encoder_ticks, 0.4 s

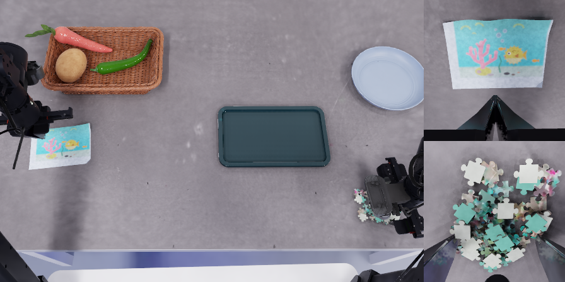R joints -29 88 47 -49 0 -124, 207 -420 14, -1 -1 -100, 100 9 -1, 74. L joints 8 110 93 -73 0 1, 356 344 100, -2 0 -100, 9 -100 0, 0. Camera -4 -3 848, 41 -2 -91, -3 -100 1
1716,3044,2585,1494,2048,633,74,2138,3294,3104,1213,2044,2065,0

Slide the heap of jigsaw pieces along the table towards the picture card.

1751,3029,2570,1492,2043,668,69,2138,3294,3104,1213,2044,2065,0
